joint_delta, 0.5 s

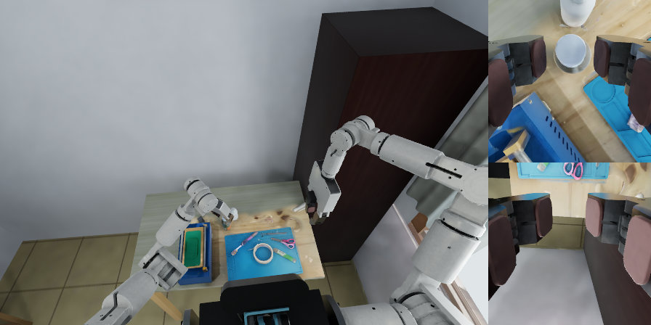R joints -118 -68 -56 88 -33 78 -61, 445 -279 307, 2 2 -100, 100 0 2, 43. L joints -135 -101 135 -90 -24 110 -22, 605 106 106, 23 -18 -96, -60 -80 1, 59. Camera -77 33 1257, 67 -4 -74, -10 -99 -3

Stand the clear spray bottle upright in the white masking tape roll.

R500500500500500500500499 L504501502503503495501501
